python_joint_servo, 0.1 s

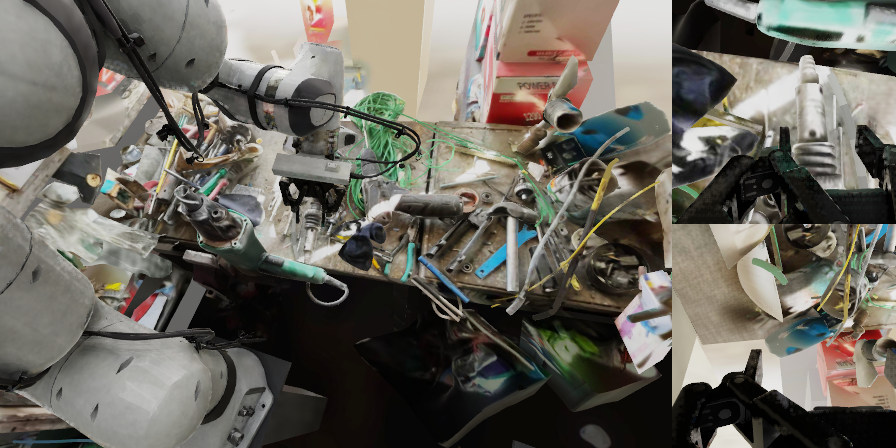R joints -6 -63 -6 -160 -1 126 -10, 349 -368 392, 49 0 -87, 3 100 1, 88. L joints -5 13 -4 -135 1 118 -25, 361 251 65, -50 8 -86, -18 96 20, 52. Camera 61 -8 700, 41 27 -87, 31 -94 -15
right.servo_j([-0.109, -1.103, -0.100, -2.792, -0.016, 2.199, -0.178])
right.gripper.move(0.088)
left.servo_j([-0.085, 0.226, -0.064, -2.356, 0.014, 2.057, -0.437])
left.gripper.move(0.052)

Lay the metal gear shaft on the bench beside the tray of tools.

left.servo_j([-0.088, 0.256, -0.064, -2.412, 0.012, 2.148, -0.441])
